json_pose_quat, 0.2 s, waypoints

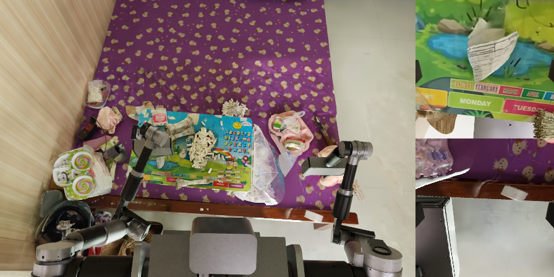R 385 -422 119, -2 0 -100, 1 -100 0, 82. L 469 247 70, 1 -1 -100, 9 -100 1, 82. Camera 20 29 1293, 41 0 -91, 2 -100 1
{"right": {"position": [0.385, -0.422, 0.119], "rotation": [0.002, 1.000, 0.003, -0.012], "gripper": 0.082}, "left": {"position": [0.469, 0.247, 0.070], "rotation": [0.003, 0.999, 0.044, 0.003], "gripper": 0.082}}

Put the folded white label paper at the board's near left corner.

{"right": {"position": [0.384, -0.420, 0.118], "rotation": [0.002, 1.000, 0.003, -0.011], "gripper": 0.081}, "left": {"position": [0.468, 0.245, 0.065], "rotation": [0.003, 0.999, 0.041, 0.003], "gripper": 0.057}}
